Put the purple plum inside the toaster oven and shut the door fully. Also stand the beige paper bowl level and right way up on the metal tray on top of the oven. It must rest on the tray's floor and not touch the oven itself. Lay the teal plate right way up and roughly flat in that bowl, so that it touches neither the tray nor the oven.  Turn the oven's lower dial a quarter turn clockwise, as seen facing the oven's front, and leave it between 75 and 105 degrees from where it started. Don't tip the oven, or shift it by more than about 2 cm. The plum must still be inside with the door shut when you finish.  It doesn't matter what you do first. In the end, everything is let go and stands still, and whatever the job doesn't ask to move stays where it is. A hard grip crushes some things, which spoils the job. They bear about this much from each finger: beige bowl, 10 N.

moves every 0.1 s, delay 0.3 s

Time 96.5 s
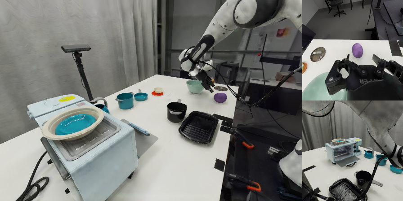C527 R612589461567570476455513412088e596480378

hold
hold
R499500498
R499499498
R499499498
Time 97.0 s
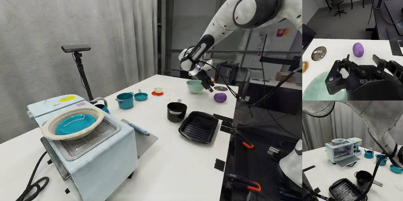C527 R612588462567570476456513411088e596480379

R499499498
R499499498
R499499498
hold
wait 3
R504505499499498501500
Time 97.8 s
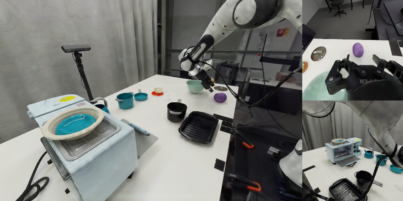C527 R612588462567570476456512411088e596481379

R508510498497495502500
R511515497496493502500
R515520497496492503500
R520525495497492502500
R524527494498492502500
R527528493499494501500
R526527492500495500500
